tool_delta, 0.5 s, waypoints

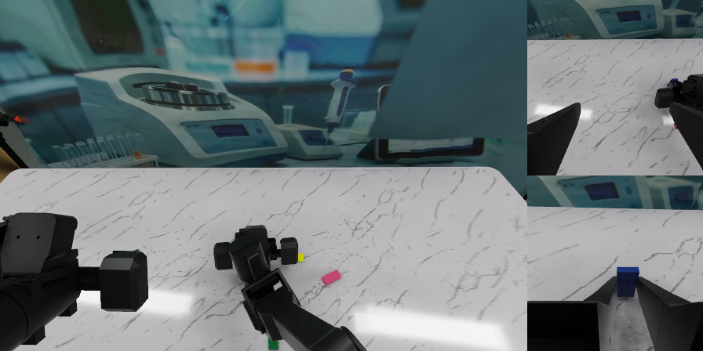R -27 584 344, -8 44 90, 100 1 8, 17. L -230 343 172, 2 66 75, 100 0 -2, 86. Camera 619, -1 72 69, 100 1 0

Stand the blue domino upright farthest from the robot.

R497501503500501500514 L500500500
